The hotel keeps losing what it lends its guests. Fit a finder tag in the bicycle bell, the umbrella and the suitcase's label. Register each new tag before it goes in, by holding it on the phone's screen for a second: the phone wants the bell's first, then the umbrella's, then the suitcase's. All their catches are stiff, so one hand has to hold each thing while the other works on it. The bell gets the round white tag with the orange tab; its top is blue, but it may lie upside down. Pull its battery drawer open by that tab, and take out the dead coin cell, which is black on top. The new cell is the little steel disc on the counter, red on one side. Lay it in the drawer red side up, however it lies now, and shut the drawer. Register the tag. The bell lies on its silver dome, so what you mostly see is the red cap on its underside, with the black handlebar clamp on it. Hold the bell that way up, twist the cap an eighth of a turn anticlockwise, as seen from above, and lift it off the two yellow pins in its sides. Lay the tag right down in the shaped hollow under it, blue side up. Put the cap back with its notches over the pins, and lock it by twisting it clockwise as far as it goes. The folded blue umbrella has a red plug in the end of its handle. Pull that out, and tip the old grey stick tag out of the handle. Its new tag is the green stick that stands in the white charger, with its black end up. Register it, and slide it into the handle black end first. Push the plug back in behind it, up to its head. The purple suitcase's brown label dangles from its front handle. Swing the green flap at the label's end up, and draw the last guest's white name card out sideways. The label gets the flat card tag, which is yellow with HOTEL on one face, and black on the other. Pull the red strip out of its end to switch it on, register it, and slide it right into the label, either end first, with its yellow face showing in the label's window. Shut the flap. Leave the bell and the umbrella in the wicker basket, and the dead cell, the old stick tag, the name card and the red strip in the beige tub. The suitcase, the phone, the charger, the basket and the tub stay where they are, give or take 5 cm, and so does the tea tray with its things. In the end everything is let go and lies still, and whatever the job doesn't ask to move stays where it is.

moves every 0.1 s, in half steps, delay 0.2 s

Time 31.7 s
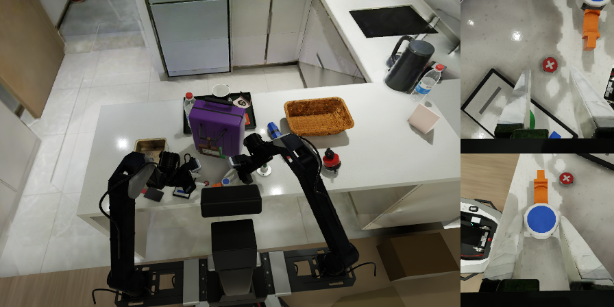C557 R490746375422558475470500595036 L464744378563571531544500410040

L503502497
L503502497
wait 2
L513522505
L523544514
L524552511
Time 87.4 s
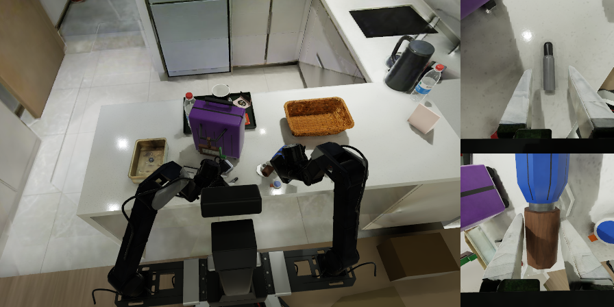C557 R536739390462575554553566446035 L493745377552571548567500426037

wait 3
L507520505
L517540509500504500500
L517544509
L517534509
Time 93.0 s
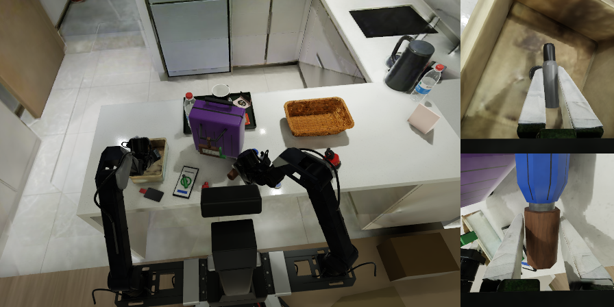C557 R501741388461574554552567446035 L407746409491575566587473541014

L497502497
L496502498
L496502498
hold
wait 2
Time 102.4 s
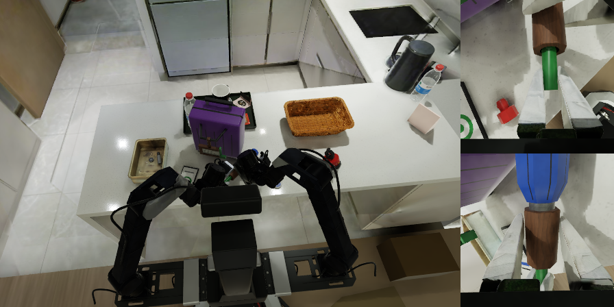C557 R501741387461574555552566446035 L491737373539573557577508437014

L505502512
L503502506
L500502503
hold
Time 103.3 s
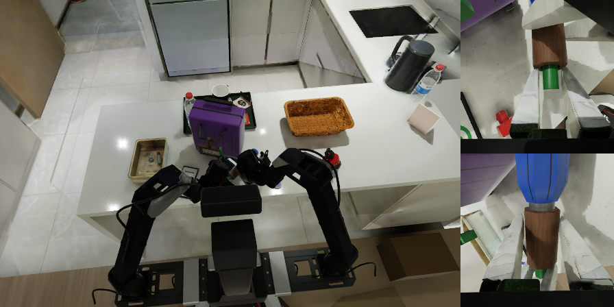C557 R501741387461574554552566446035 L493738376538573557577508437033

hold
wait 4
L484488477
L467478452
L443492452507480493500
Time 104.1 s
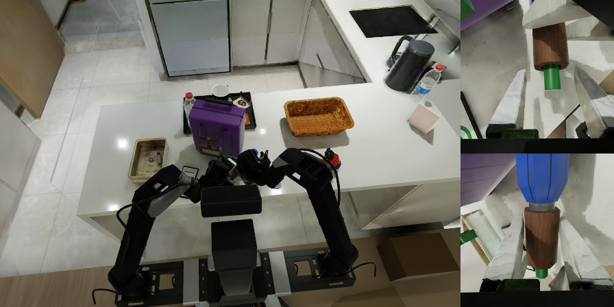C557 R501741387461574554552566446035 L492738375538573557577508437049

L431510465512462486500
L414542470512450486500
L405558473513442485500
L428550477509456489500
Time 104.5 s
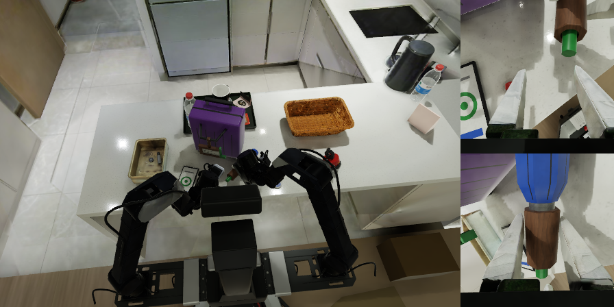C557 R501741387461574554552566446035 L481737370531566569589505454049

L454536479504476496500
L478516490504486496500
L489506494503492497500
L495506494
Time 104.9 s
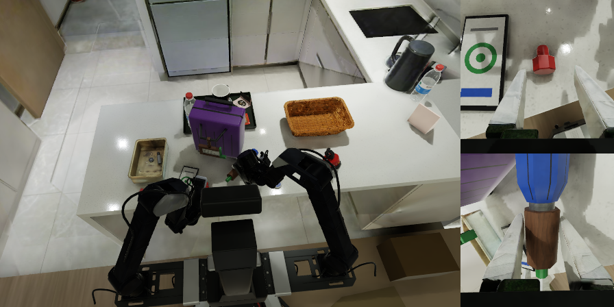C557 R501741387461574554552566446035 L468745367515559579598501481049

L499504496
hold
hold
hold
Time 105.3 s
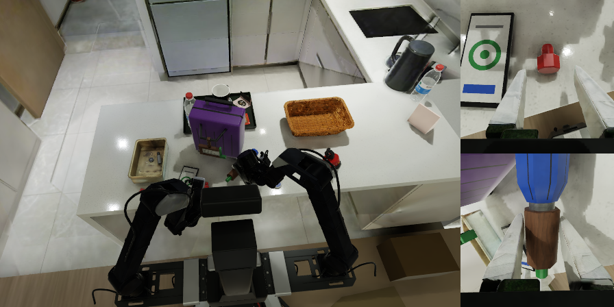C557 R501741387461574554552566446035 L467745367513558580599500483049

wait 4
L503518516
L505534533
L504538537
L501530531
L503516521
L502510514
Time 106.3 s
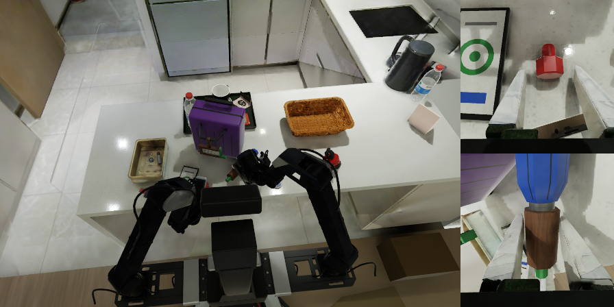C557 R501741387461574554552566446035 L468751371513559580599501484049

L501502510
L501500507
L501498507
L500496506
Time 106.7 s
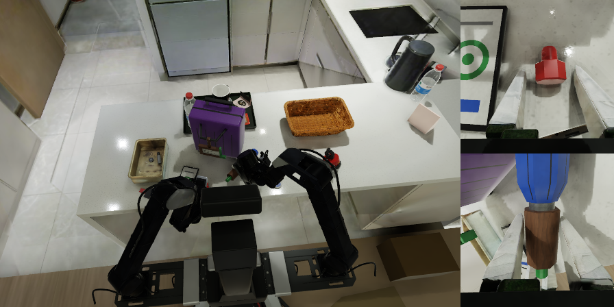C557 R501741387461574554552566446035 L468753372513559580599501484049

L500498506
L500498506
L501498504
hold
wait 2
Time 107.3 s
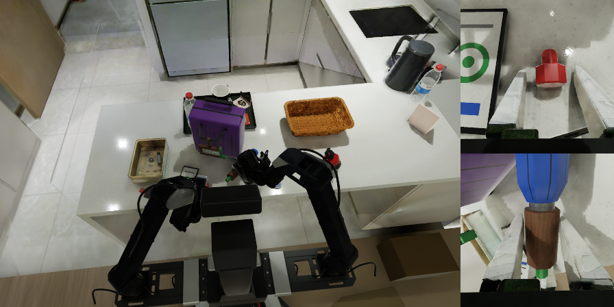C557 R501741387461574554552566446035 L468753373513558580599501484049

L500500500500500500460
L500500500500500500460
L500500500500500500465
L500500500500500500474
L500500500500500500474
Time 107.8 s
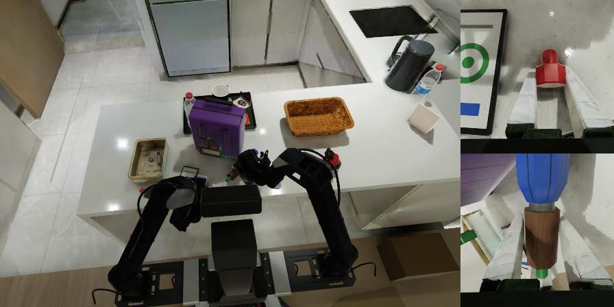C557 R501741387461574554552566446035 L468753373513558580599501484027

L500500500500500500474
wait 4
L503470497500502500490
L507440496500504500490
L536426478495532507490
L564430461491560511490
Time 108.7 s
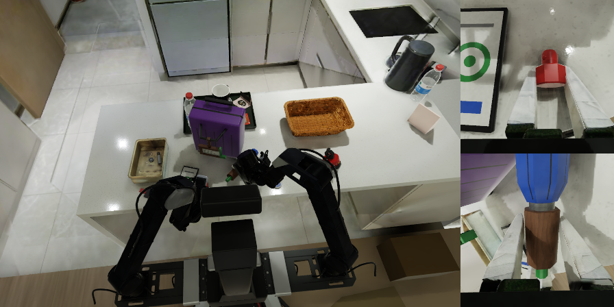C557 R501741387461574554552566446035 L468751372512560579599502483027

L569442454488564514490
L563448456488560514490
L549468485493536507490
L532486511499512501490
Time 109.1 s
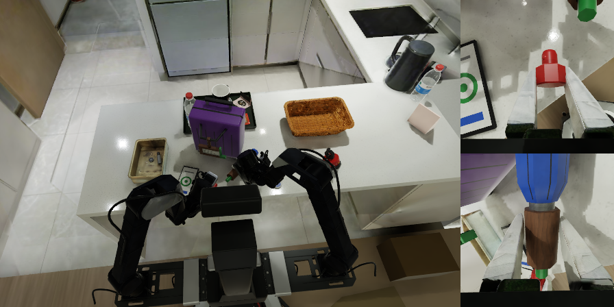C557 R501741387461574554552566446035 L478740365535568564584507447027

L519500518
L508508509
L504504504
hold
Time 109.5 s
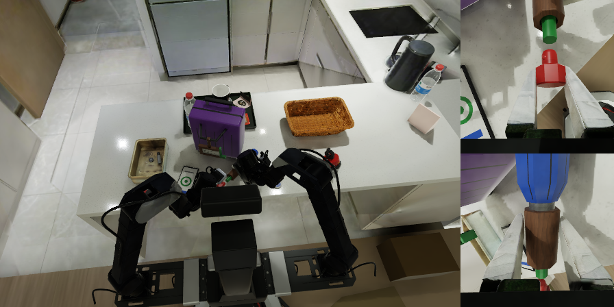C557 R501741387461574554552566446035 L485737366541569559578508437027

hold
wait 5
L509502513502498496490
L519504524503496494490
L521506527
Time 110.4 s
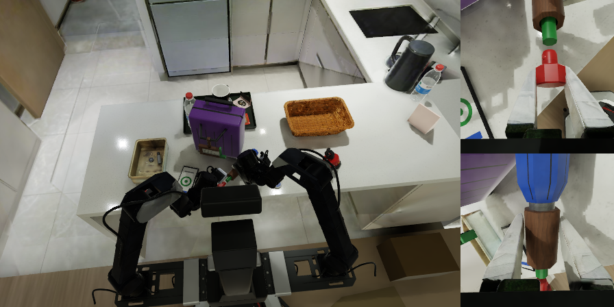C557 R501741387461574554552566446035 L485737366541570559578508437027

L520504525
L513502518
L508502512
L504502504
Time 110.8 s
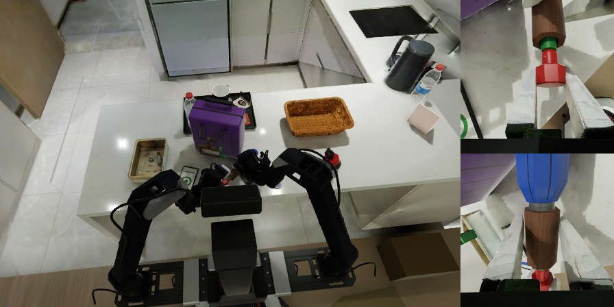C557 R501741387461574554552566446035 L489738371542568560578507438027

hold
hold
hold
hold
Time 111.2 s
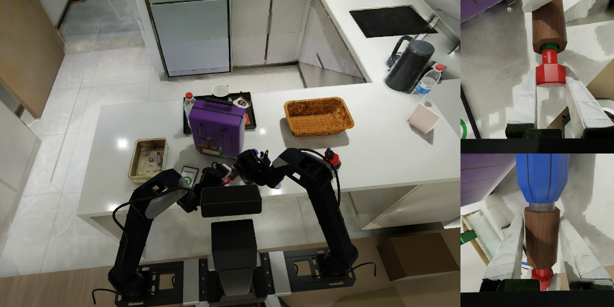C557 R501741387461574554552566446035 L490738372542568560578507438027

L507500507
L512502516
L517502522
L516502523
L514504522
R493500495 L513504523
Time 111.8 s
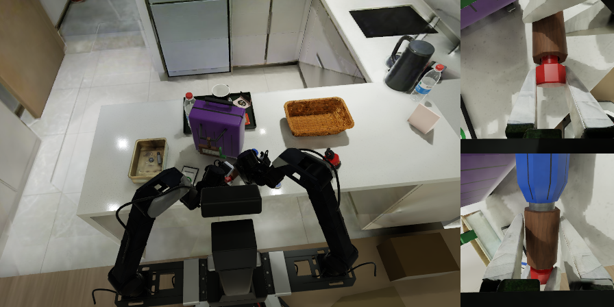C557 R501741388462574555552566446035 L492738375542568560578507438027

R490498492 L509504519
R486496491500494503490 L506502516
R490496492 L502502511
R489496494 L504500510
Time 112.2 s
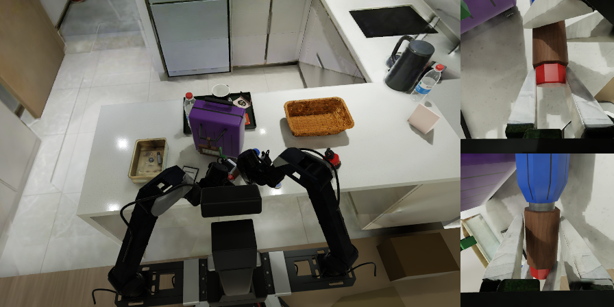C557 R502742388463575555552566446035 L494739377541569559578506438027

R487496495 L501498510
R487494495 L501498510
R487494495 L501498510
R487494495 L501498510
R487496495 L501498510
R487496495 L501498510
R489496494 L501498510
R489494494 L501498510
R487494495 L501498510
R487496495 L501498510
R489496494 L501498510
R489496494 L501498510
R487496495 L501498510
R487496495 L501498510501500499530
R487494495 L501498510501500499530
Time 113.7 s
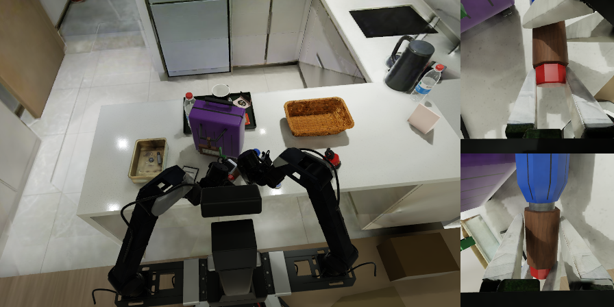C557 R503742388463575556552566446035 L494740377542569559578506438027

R494496500 L500498508503498500523
R519502515502506496490
R523506517502508496490
R515506511
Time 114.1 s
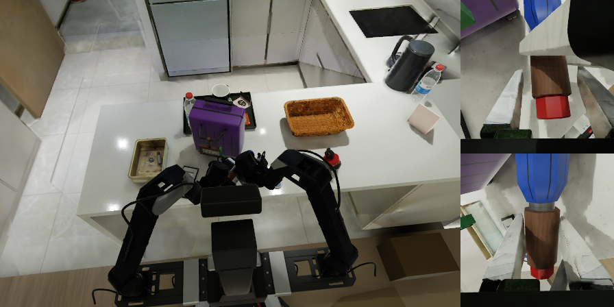C557 R498740385458574553553567448035 L494739379541568560579506439056

R506504503
R504504502
R504502502
R529488511499504499490 L491488484
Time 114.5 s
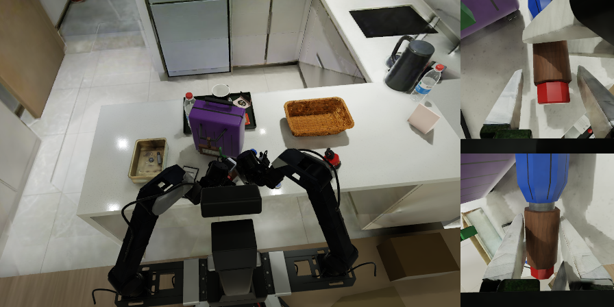C557 R500741387460574554552567447035 L494739379541568560579506439056

R553472522 L482474468501500499500
R582438531500518503490 L481472464
R598414530500530506490 L487474474
R605414545501534507490 L491486484
R607424562502534509490 L492492488
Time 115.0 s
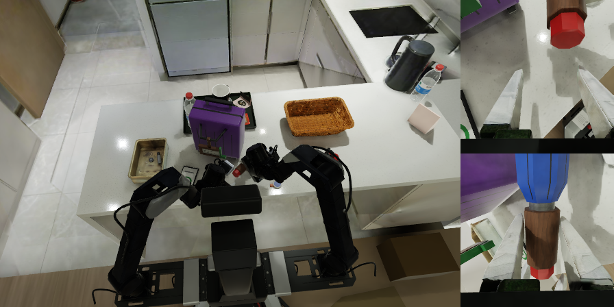C557 R511734391465575556548566443035 L491736374541568560578507438056

R614438578500536508490 L496496493
R612446582500536508490 L500496497
R612454590502536509490 L501496499
R609462593504536507490
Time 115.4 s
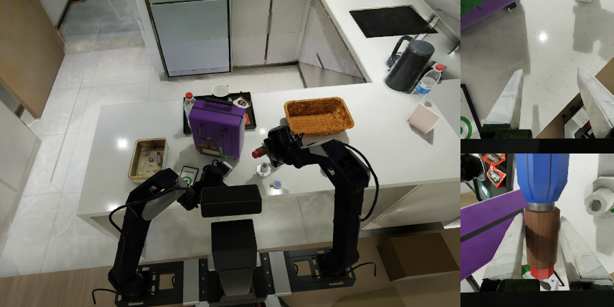C557 R533721403476574563530568433035 L490735372541568560578507438056

R609470596503536506490
R608474599501534507490
R608480604504534507490
R608484610505534506490
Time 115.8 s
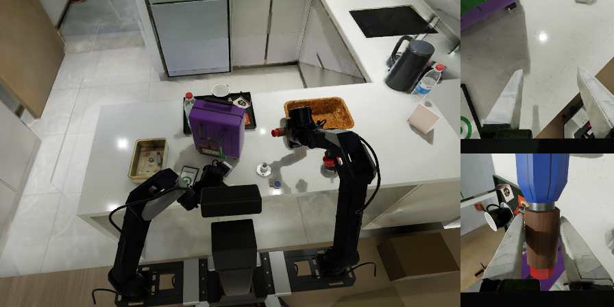C557 R555714421489572568510569429035 L490735372541568560578507438056

R599498613504532504490
R595508617504532504490
R577524609504526504490
R562536601506520503490
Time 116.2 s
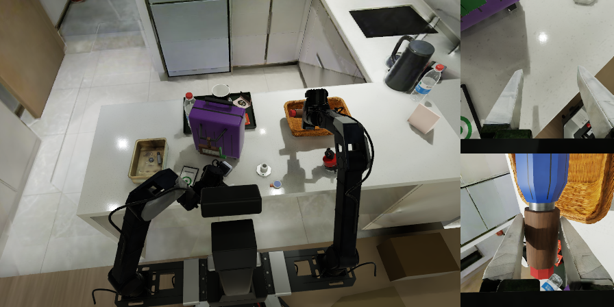C557 R576713442503571570491570430035 L490735372542568560579507438056

R533558575504512502490
R511574554504504502490
R497582535
R493580531
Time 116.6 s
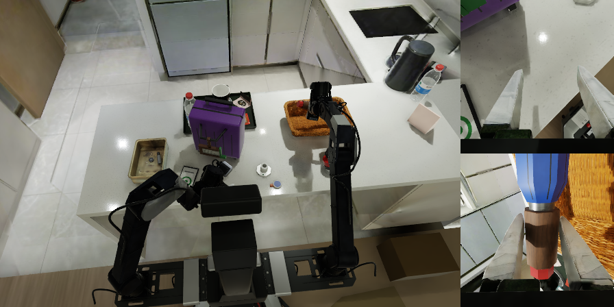C557 R586723459511570571482572433035 L490735372542568560579507438056

R492556524
R492534518
R492508512
R494498508
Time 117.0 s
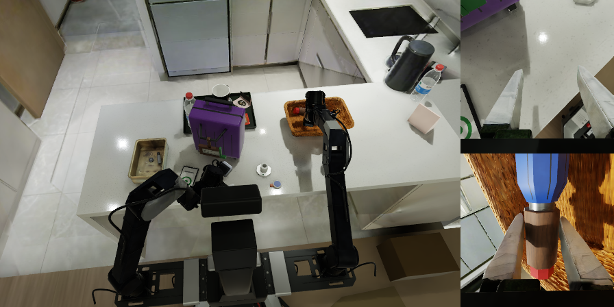C557 R586739463511570570482571432035 L490735372542568560579507438056

R494496505
R496496504
R494496503
R494494503
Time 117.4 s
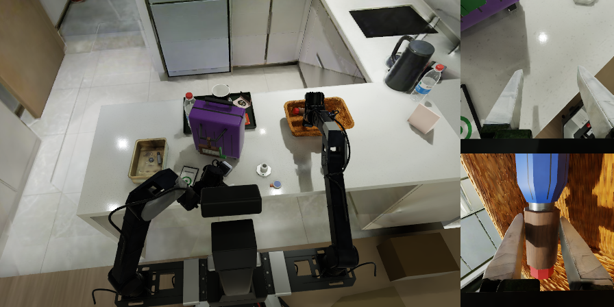C557 R586740464511570571482572433035 L490735372542568560579507438056

R496494501
R496496501
R496496501
R496496501
R496496501
R497496500
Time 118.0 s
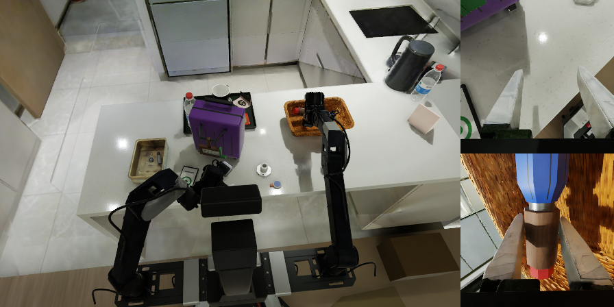C557 R586740465511569571482572433035 L490735372542568560579507438056

R499496501
hold
hold
R499506499
R499504499
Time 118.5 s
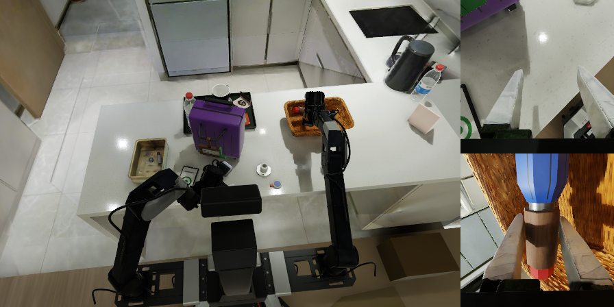C557 R586738465510569572482572433035 L490735372542568560579507438056

R499504499
hold
hold
hold
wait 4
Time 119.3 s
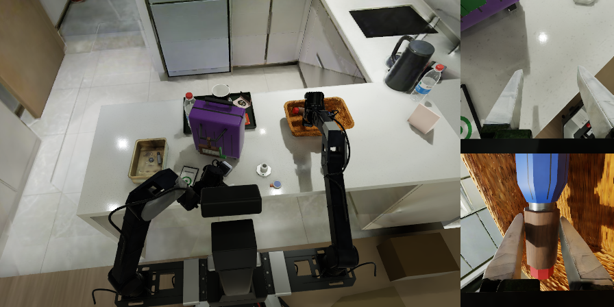C557 R586739465510569571482572433035 L490735372542568560579507438056

R501500501500500500520
R500500500500500500520
R500500500500500500517
R500506497
R500512494
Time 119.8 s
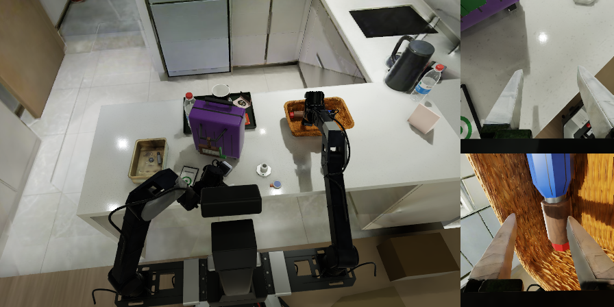C557 R586737466510568573482573434052 L490735372542568560579507438056

R502514496
R502510496
R500508497
hold
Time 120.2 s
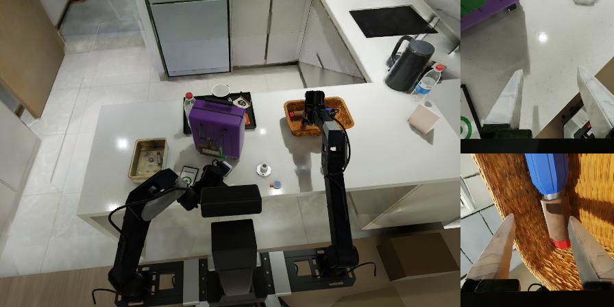C557 R586737465510568573482573434054 L490735372542568560579507438056

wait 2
R502470490
R504442480
R506408473
R506392471
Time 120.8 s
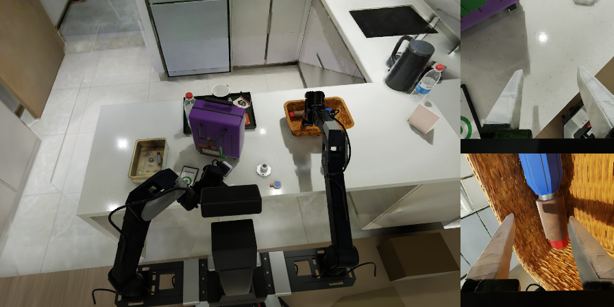C557 R586737464510569571482572433054 L490735372542568560579507438056

R506406459499490496500
R507424451498480491500
R518466422493456480500
R526498398489432470500
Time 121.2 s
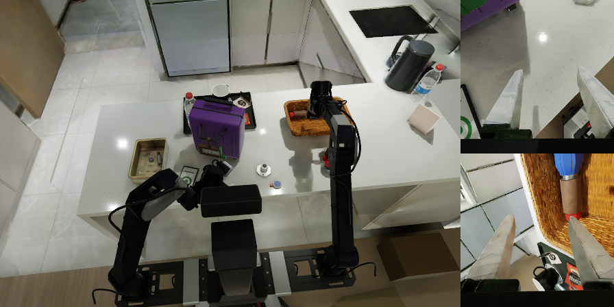C557 R585718457508568572487573433054 L490735372542568560579507438056

R536520381483422464500
R536524379482418462500
R531518391483416464500
R529514401485416462500
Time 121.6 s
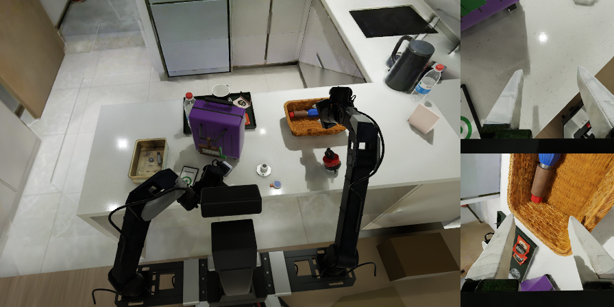C557 R588716438488574566542564436054 L490735372542568560579507438056

R530512414486416464500
R527512422483416464500
R529510433485416462500
R527514440485416462500
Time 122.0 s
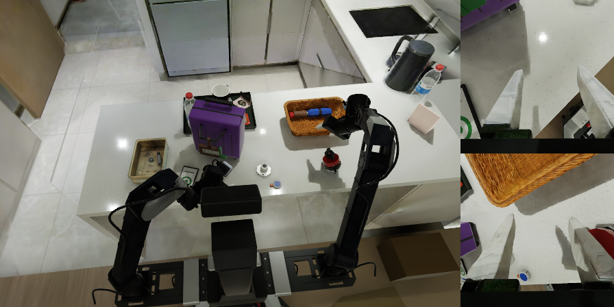C557 R593720418475586544589538475054 L490735372542568560579507438056

R522512450486416461500
R518510457486414461500
R513508472489428467500
R505506482490440474500
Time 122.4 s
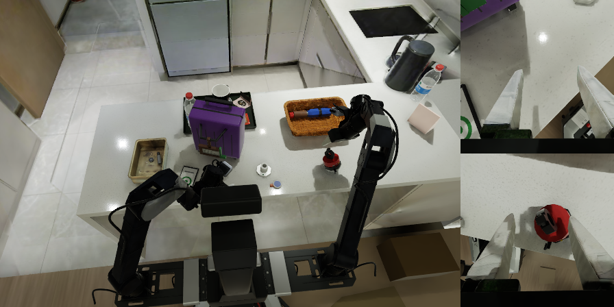C557 R598723406482596520593510534054 L490735372542568560579507438056

R505504490494460481500
R503502494498476489500
R501502499499486493500
R500502500499492496500
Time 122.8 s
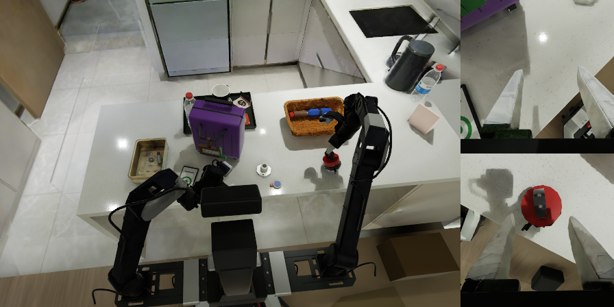C557 R600724402493599509575499566054 L490735372542568560579507438056

hold
hold
hold
hold
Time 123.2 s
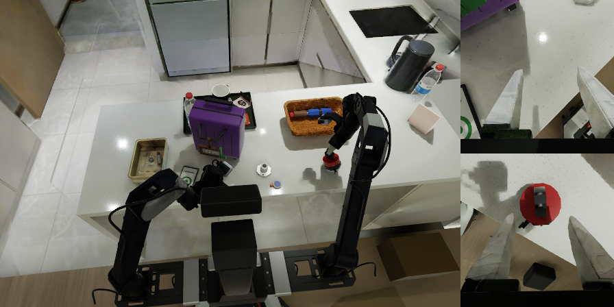C557 R600724401495600508571498570054 L490735372542568560579507438056

R500520500500496503478
R501542499498492507478
R500554497495494507488
R503554497497496506500
R501540499
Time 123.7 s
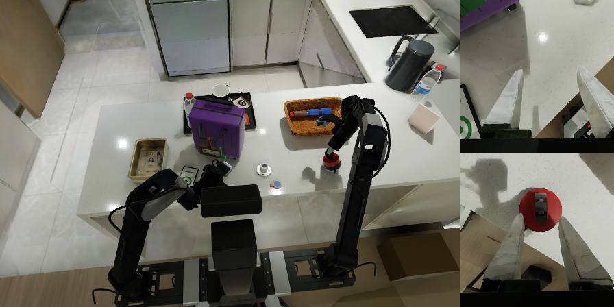C557 R599729402493599508568499573034 L490735372542568560579507438056

R500528497
R500516497
R499510499
R500504500
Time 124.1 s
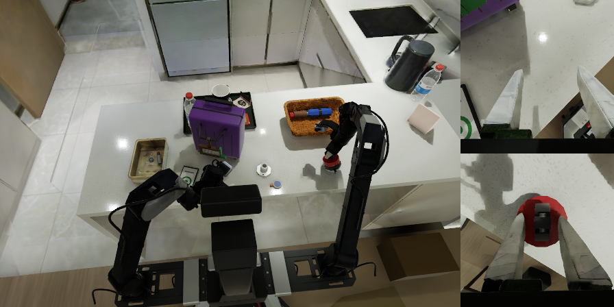C557 R599736402492599506567501575033 L490735372542568560579507438056

hold
hold
hold
R500500500499502501467
R500502500499502501467
